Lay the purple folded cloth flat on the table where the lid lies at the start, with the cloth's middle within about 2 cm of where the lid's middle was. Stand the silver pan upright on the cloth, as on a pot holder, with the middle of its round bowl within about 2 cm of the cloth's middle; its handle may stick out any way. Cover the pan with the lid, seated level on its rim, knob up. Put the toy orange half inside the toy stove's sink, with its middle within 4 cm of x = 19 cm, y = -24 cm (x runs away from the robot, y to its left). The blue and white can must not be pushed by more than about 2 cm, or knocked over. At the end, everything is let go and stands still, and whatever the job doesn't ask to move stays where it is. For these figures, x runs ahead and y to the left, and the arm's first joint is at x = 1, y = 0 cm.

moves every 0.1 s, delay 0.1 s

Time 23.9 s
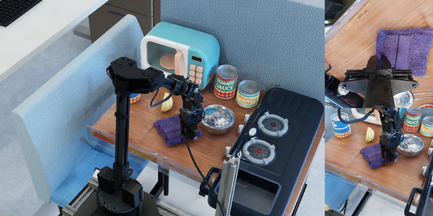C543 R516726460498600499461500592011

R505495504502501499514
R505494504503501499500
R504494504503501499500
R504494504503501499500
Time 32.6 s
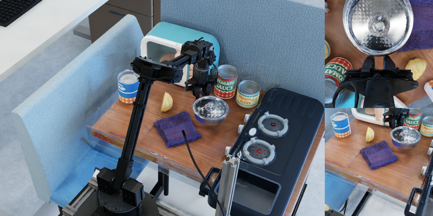C543 R526716492499600498403498475021

R483495495501526500490
R483498494501526500490
R484498495501525499490
R487502496500522499490
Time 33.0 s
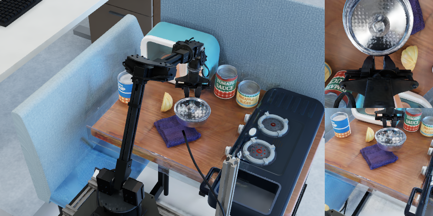C543 R519716490498600498401498514021

R489505496500518500490
R493512497500509500490
R497518497
R500515498
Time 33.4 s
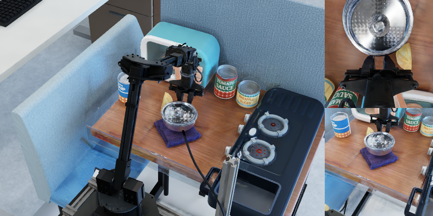C543 R516721489499600500404499529021

R500511498
R500505499500501500520
R500501500500501500520
R500500500500501500516
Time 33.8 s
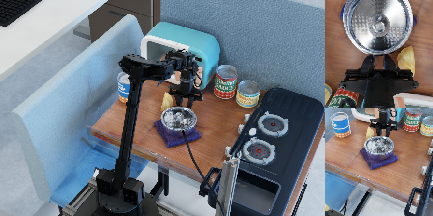C543 R516723489499600499404499529037

hold
hold
hold
R501490501
R501481502
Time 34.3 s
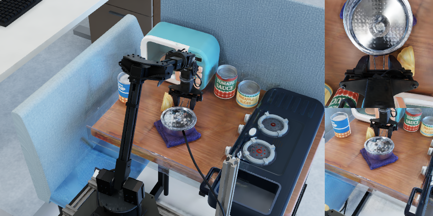C543 R516723489498600499404499529039

R498467506500497500500
R496455512501495499500
R482459517502490498500
R469470519502485499500
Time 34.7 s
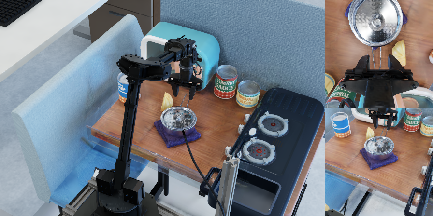C543 R513711492498600498403499525039

R469493515501486499500
R475510510501490499500
R489518503501495499500
R498521497
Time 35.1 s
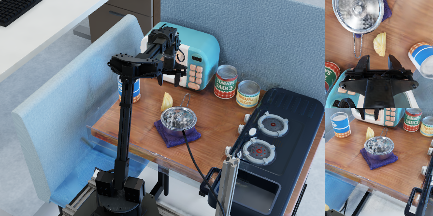C543 R503711497499600501401499511039

R502516496
R503511497
R503506498
R502503498
